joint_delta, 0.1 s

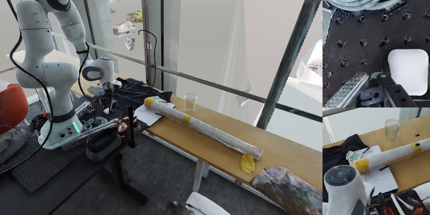R joints 52 15 -38 -166 44 165 -31, 266 -2 128, -17 -2 -98, -2 100 -2, 43. Camera -316 -898 906, 63 49 -60, 61 -79 0

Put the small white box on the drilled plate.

R496491505494506498493465
